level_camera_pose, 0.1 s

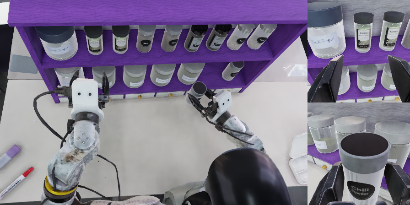R 231 720 359, -60 18 78, 79 0 61, 43. L -71 544 301, -4 14 99, 100 0 4, 53. Camera 859, 12 91 40, 99 -13 0
R558680340440518578579500561043 L482636325496514599600500504053

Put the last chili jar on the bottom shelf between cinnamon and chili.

R566678346446518582583500555000 L482636325496514599600500504054
